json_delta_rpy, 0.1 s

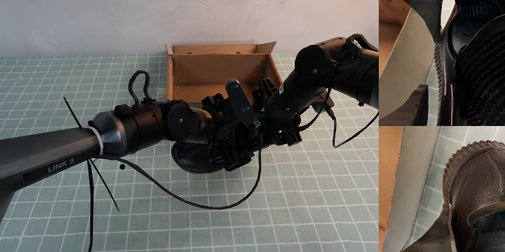R 349 -138 149, 25 11 -96, -91 -30 -27, 74. L 322 -71 158, 39 -63 -67, -92 -30 -25, 100. Camera 20 33 563, 62 0 -78, -1 -100 -1

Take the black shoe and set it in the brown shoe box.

{"right": {"grip": 0.33}, "left": {"position": {"x": -0.3, "y": 0.0, "z": 0.0}, "rotation": {"roll": 0.2, "pitch": 0.2, "yaw": 0.3}, "grip": 0.60}}
